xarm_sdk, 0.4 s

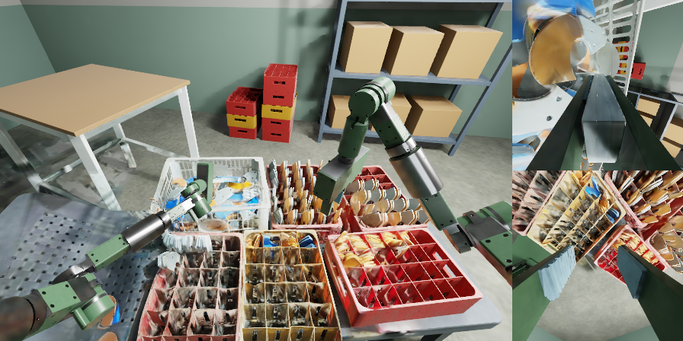R 583 -197 444, 5 1 -100, 71 -70 3, 50. L 905 181 254, 82 -7 -56, 56 -7 83, 12. Base. Camera 135 -1 910, 79 0 -62, 0 -100 -1
right.set_servo_cartesian([582.7, -196.8, 443.6, 178.4, -2.6, 45.5])
right.set_gripper_position(494)
left.set_servo_cartesian([905.3, 181.3, 253.9, 124.2, -0.8, 84.5])
left.set_gripper_position(118)
base.move(0.0, 0.0, 0.0)

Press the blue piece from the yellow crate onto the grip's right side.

right.set_gripper_position(500)
left.set_servo_cartesian([900.2, 185.9, 244.9, 125.5, -1.3, 84.7])
left.set_gripper_position(337)
